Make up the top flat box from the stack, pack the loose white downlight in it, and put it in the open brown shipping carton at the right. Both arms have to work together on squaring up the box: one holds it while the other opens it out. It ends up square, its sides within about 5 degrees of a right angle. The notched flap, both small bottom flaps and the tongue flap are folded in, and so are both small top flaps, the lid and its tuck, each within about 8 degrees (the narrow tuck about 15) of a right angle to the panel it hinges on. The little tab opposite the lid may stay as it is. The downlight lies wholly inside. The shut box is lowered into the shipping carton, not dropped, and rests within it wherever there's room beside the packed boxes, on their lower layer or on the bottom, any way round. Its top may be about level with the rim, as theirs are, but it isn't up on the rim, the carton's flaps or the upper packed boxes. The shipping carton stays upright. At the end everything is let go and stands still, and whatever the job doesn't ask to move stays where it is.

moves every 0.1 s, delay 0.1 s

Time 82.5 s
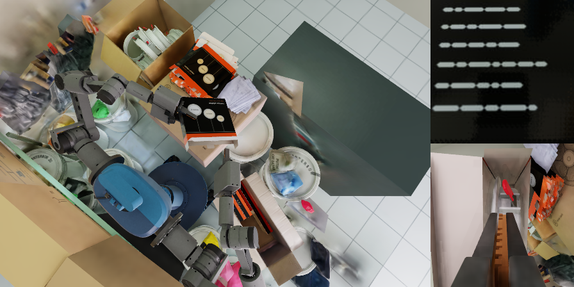C577 R513707297504529596467591473000 L481704323587519455466589470041

R526509494
R530513501
R534516508
R515511516
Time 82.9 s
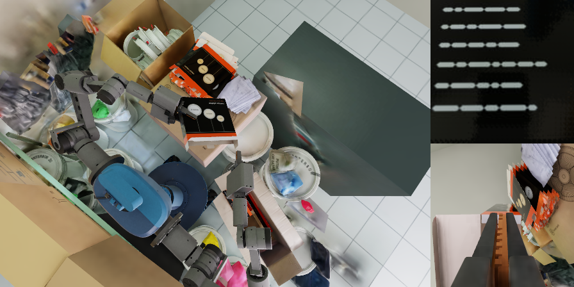C577 R526713298503529596468591473000 L481704323587519455466589470041

R495506524
R487500513
R486495499
R488494498
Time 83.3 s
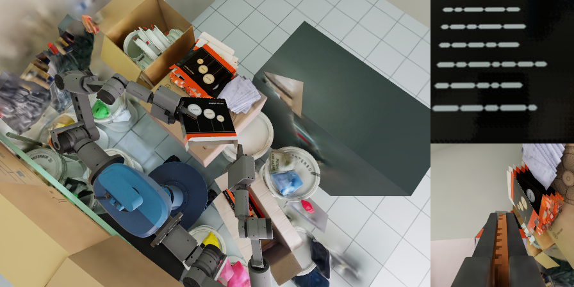C577 R522713303503529596466590474000 L481704323587519455466589470041

R489496501
R491498503
R492499505
R494500505
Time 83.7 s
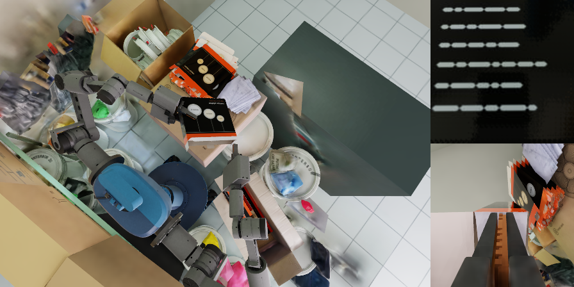C577 R518712304503530595466590473000 L481704323587519455466589470041

R495500505
R497499503
hold
hold
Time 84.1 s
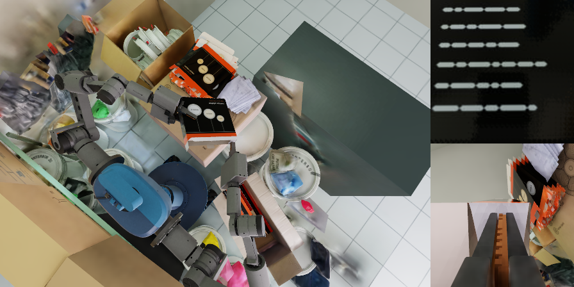C577 R517712305503530595466590473000 L481704323587519455466589470041

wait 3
R488491487
R475482474
R464478475
R456477480
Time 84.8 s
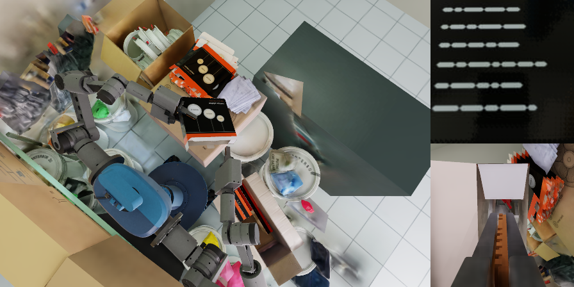C577 R507705297504529596466590474000 L481704323587519455466589470041

R453477485
R453478487
R452479489
R452479491
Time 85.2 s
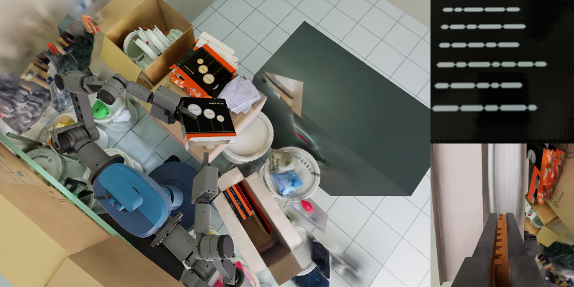C577 R487695292503529596466590474000 L481704323587519455466589470041

R457483496
R461487500
R478497514
R493506526
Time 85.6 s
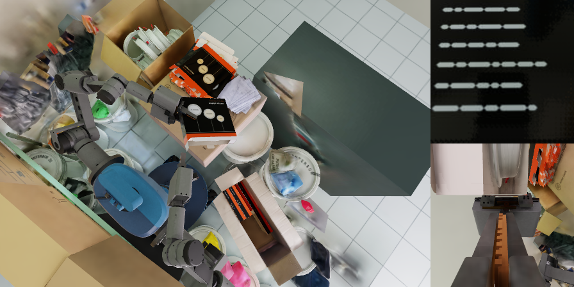C577 R472690293503529596466590474000 L481704323587519455466589470041

R505508517
R512507504
R512505502
R509505504
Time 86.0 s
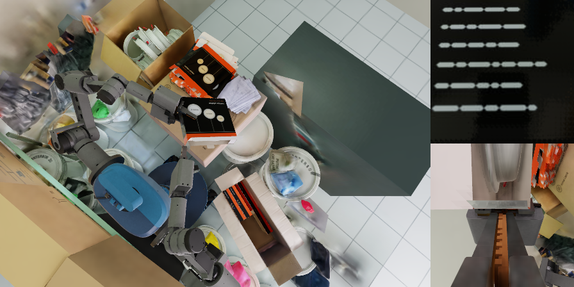C577 R475693298503529596466590473000 L481703323587519455466589470041

R509505506
R509505506
R511506505
R513507505
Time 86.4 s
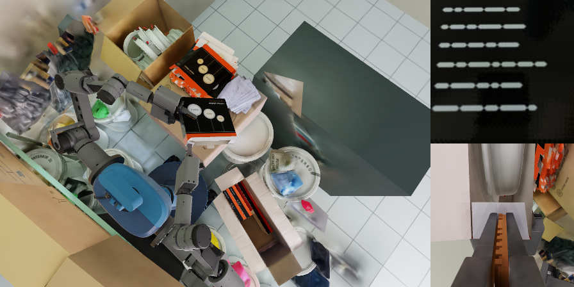C577 R479696300503529596466590473000 L481703323587519455466589470041

R508504503
R502501501
hold
hold
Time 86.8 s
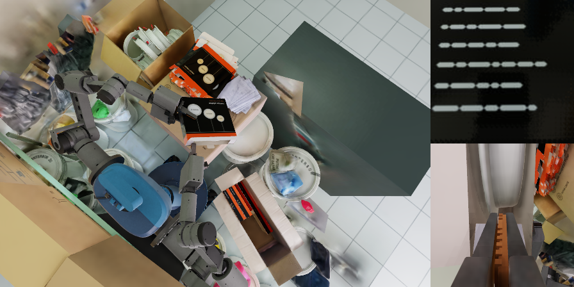C577 R481697301503529596466590473000 L481703323587519455466589470041

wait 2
R511493487493497500500
R522486474487495499500
R527476485486495500500
R529470498486494499500
R523475513486494499500
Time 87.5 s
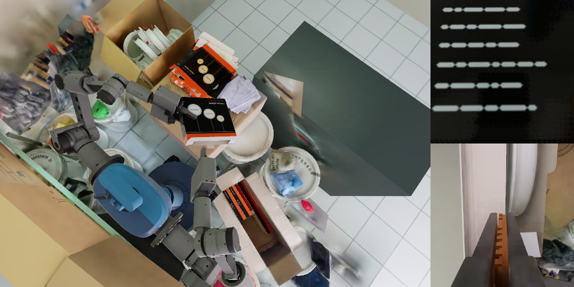C577 R493687294497548588473584453000 L481703323587519455466589470041

R517479524487495500500
R502497530492497500500
R490512533
R492514515
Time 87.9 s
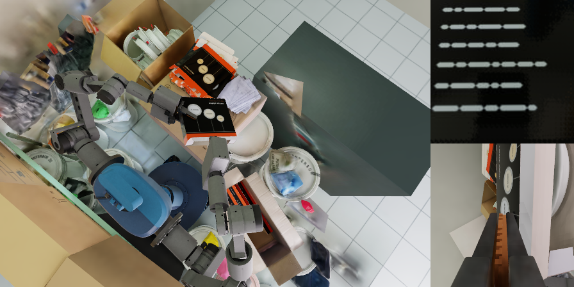C577 R496683304492558581476578442000 L481703323587519455466589470041

R497510496
R500506487
R500504484
R499507484
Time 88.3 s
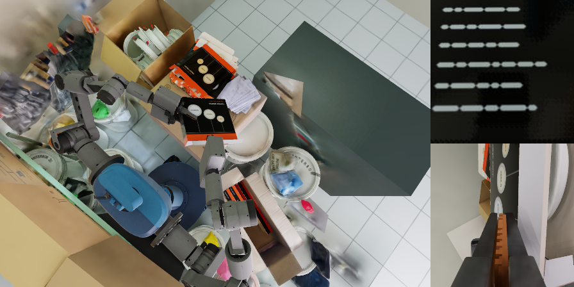C577 R495688303493558581476578442000 L481704322587519455465589471041

R498511485
R499514487
R500516489
R498515494505503501500
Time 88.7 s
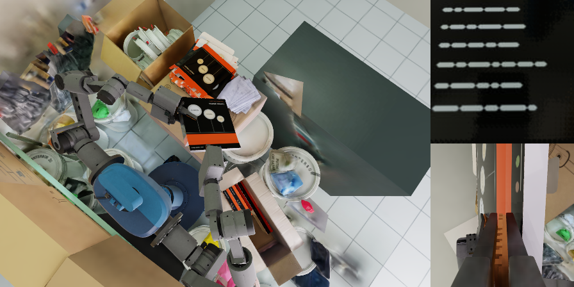C577 R494694297492559581476577441000 L481704322587519455465589471041

R496514499510504501500
R496512503513505501500
R496510505514506502500
R497508506513505501500
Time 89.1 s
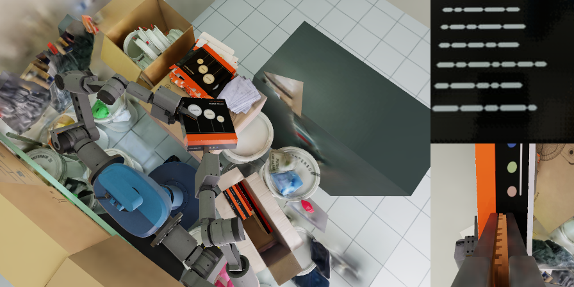C577 R491699298498543590469586458000 L481704322587519455465589471041

R497506507512505501500
R496507505509504501500
R496508504505502500500
R498504502
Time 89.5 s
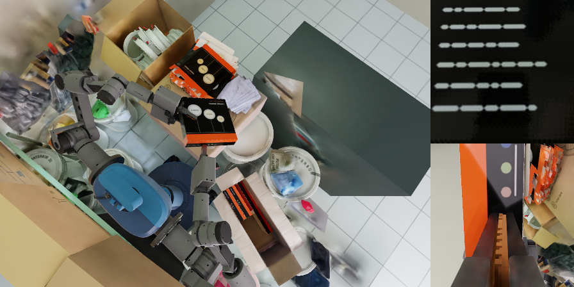C577 R490702301503530595466590473000 L481704322587519455465589471041

hold
hold
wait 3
R504498496500498502500 L503501502500498502490
R507496492500497504500 L507503503500497504490
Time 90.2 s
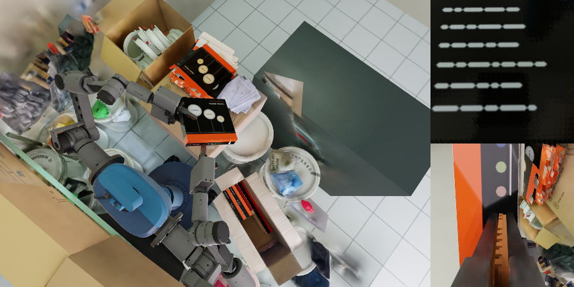C577 R490702300502530595466590473000 L482704323588520456465588469041

R513494490499498506540 L514507505500495506490
R516493488498498507540 L518509507500493508490
R514493496495501506540 L518508508501492508490
R511494504492505504523 L518508509500491508490
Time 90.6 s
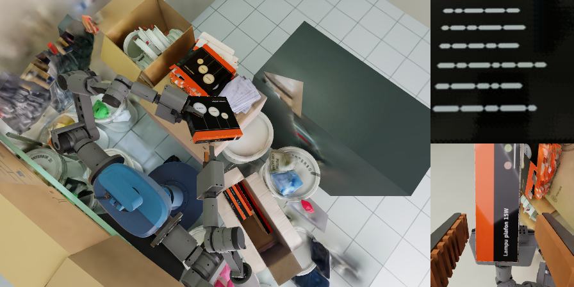C577 R497699296498533594458585469058 L489707326589530465458584465041

R509495508491506501505 L518507509500491507490
R509494510491505500500 L517506509500491507490
R504496521489506498500 L516505510500491506490
R500498532488507495500 L515504510499490505490
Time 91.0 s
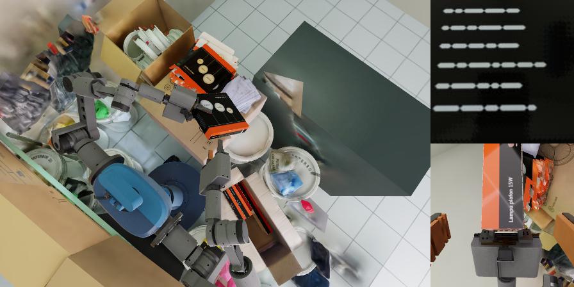C577 R500697301504545589454580462063 L495709330589538476455579459041

R497500531489506494500 L513503509499490504490
R496500526491505495500 L511502508500492504490
R496500518493504497500 L508502506500495503490
R496501511495503498500 L505502503500496501490
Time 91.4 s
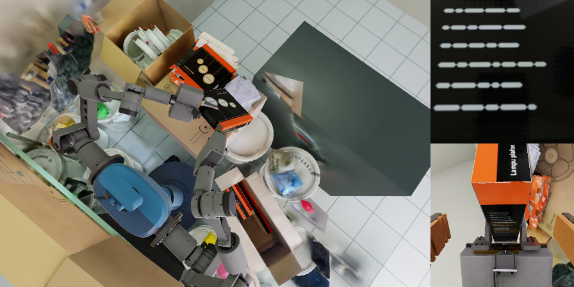C577 R500696313516558580455577454063 L501710334589544488457576451041

R498500505 L502501501
hold
hold
hold
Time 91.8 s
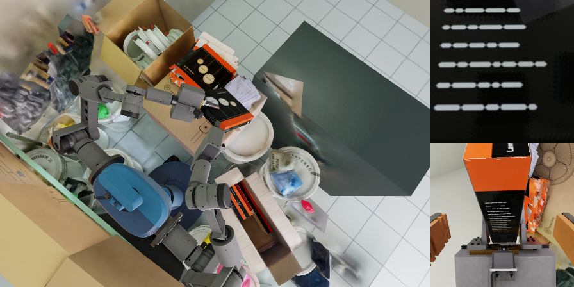C577 R499696314518559579456576452063 L502710335589544490458576450041

hold
hold
R503510514499498499500
R507520528498497498500
R506521528
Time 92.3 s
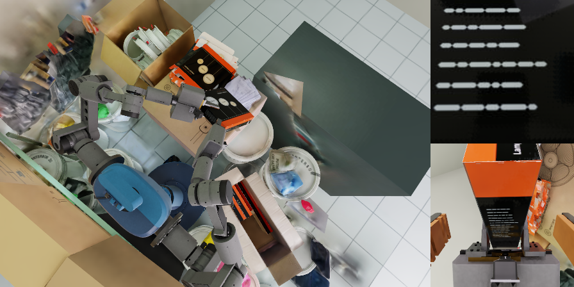C577 R501700320517560578458576450063 L502710335589544490458576450041

R504519525
R503514517500500500493
R502509511500500500493
R501504505500500500468
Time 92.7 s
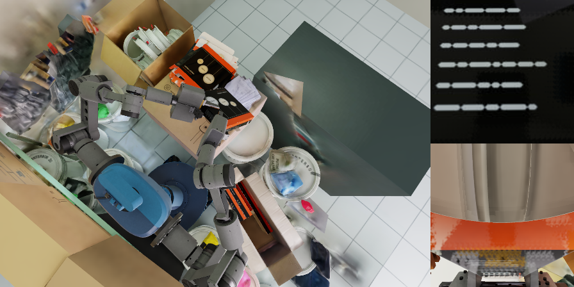C577 R502706327517560578459576450058 L502710335589544490458576450041

R500501501500500500469
R500500500500500500486
R500500500500500500486
R500500500500500500486
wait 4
L500500501500500500520
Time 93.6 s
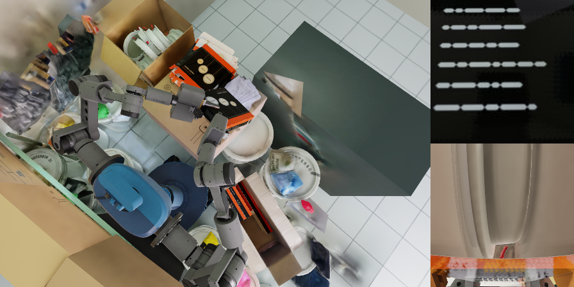C577 R503706328517561578458576450041 L502710335589544490458576450041

L500500500500500500520
L500500500500500500505
hold
hold
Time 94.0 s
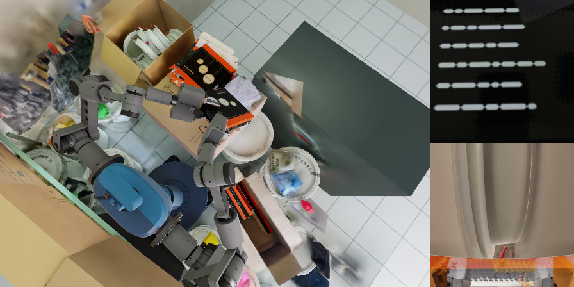C577 R503706328517561578458576450041 L502710335589544490458576451060

hold
L489495501
L478489502
L470484504
L465483504
L464482505
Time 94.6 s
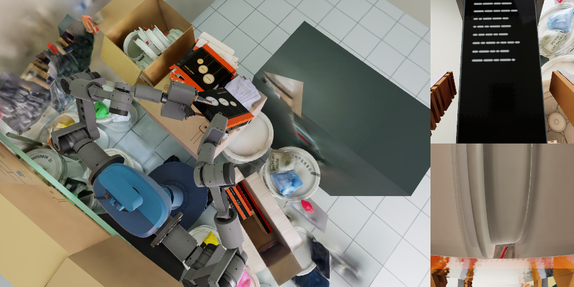C577 R503706328517561578458576450041 L490704336589544490458576451060

L464481505
L480489503
L496497501
hold
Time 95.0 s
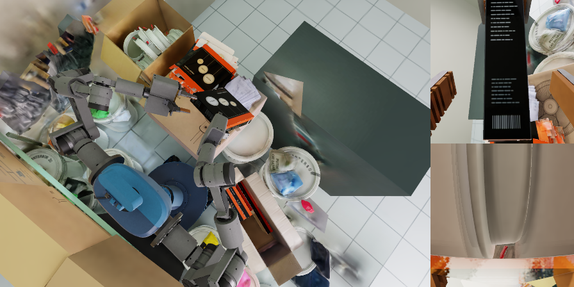C577 R503706328517561578458576450041 L480699337590543491458576451060

hold
R507501494499501502490
R514502488498502504490
R526504479496503506490
R534506471495504509490
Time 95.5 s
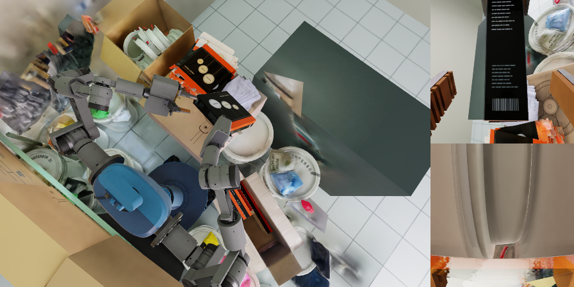C577 R508708323515564575453572448041 L480699337590543491458576451060

R535507466495504510490
R533508465495504510490
R531509464495504510490
R530511463496503510490
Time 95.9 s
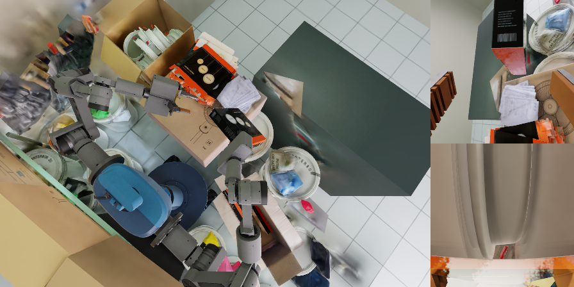C577 R523712307510572569440559447041 L480699337590543491458576451060

R528512461496502510490
R525512460495502510490
R523513460495502511490
R521515459496502511490
